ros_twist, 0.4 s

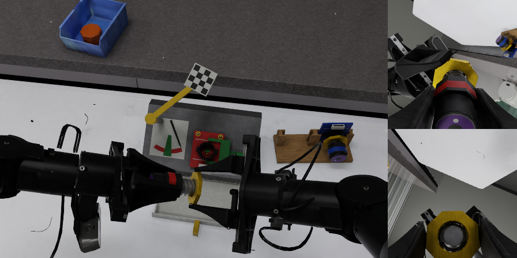R 300 -9 208, 15 90 -41, -90 -5 -43, 45. L 290 41 224, 20 -92 -34, 85 34 -41, 34. Camera 18 -46 758, 57 10 -81, 18 -98 0

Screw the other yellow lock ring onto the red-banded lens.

right_twist: {linear: {x: -0.003, y: 0.013, z: 0.004}, angular: {x: 0.00, y: 0.00, z: 0.00}}
right_gripper: {position: 0.000}
left_twist: {linear: {x: -0.001, y: 0.000, z: 0.000}, angular: {x: -0.16, y: 0.68, z: 0.21}}
left_gripper: {position: 0.000}
